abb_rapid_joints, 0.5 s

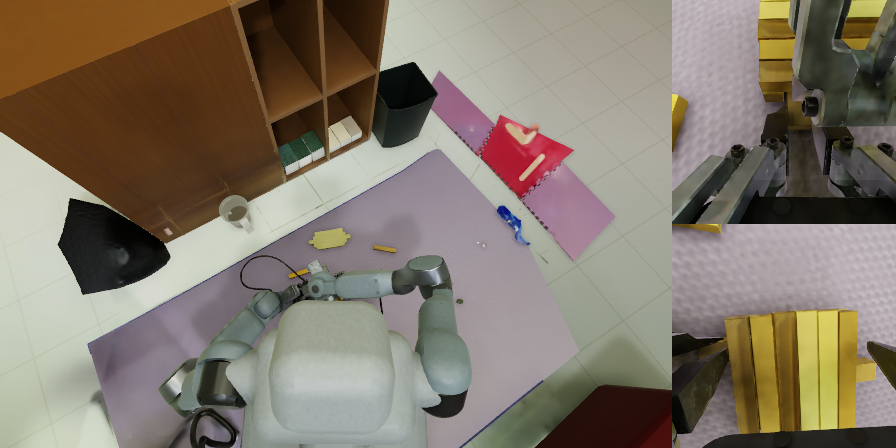R joints -15 80 -79 80 111 -24 65, 328 23 34, 23 -9 -97, 48 -86 19, 101. L joints 73 -57 4 -84 1 12 27, 296 78 15, 31 -56 -77, -87 -49 0, 16. Camera 30 -10 1505, 35 1 -94, 2 -100 -1
T_ROB_R: MoveAbsJ [-15.5,79.9,-78.5,79.8,111.4,-24.0,65.5], vmax, fine, tool0;
T_ROB_R: g_MoveTo 101.4;
T_ROB_L: MoveAbsJ [73.5,-57.4,3.7,-84.5,1.2,12.0,26.7], vmax, fine, tool0;
T_ROB_L: g_MoveTo 16.3;

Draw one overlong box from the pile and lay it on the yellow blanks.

T_ROB_L: MoveAbsJ [75.6,-54.1,2.0,-84.7,-0.5,8.9,27.3], vmax, fine, tool0;
T_ROB_L: g_MoveTo 12.4;
